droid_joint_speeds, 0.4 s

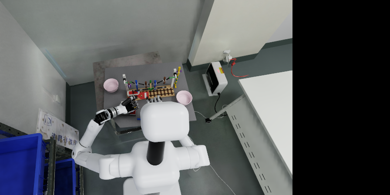R joints -13 -11 24 -105 109 8 -52, 389 -8 237, 70 71 10, -40 28 87, 10, tips -38 133 187, -45 164 207, -50 121 152, -70 125 143, -91 131 136. L joints -32 38 -15 -125 142 34 52, 409 54 228, 47 -77 43, 38 -26 -89, 10, tips 22 105 201, 22 152 212, 33 118 159, 55 122 155, 77 127 151. Camera -101 28 1124, 48 -3 -88, -11 -99 -2

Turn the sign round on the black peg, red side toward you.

[0.09, -0.06, -0.04, -0.09, -0.03, 0.00, -0.02, 0.72, -0.001, -0.009, 0.004, 0.001, 0.010, 0.001, 0.000, 0.000, 0.000, 0.000, 0.000, 0.000, 0.000, 0.000, 0.000, 0.00, 0.00, 0.00, 0.00, 0.00, 0.00, 0.00, 1.00, 0.000, 0.000, 0.000, 0.000, 0.000, 0.000, 0.000, 0.000, 0.000, 0.000, 0.000, 0.000, 0.000, 0.000, 0.000]
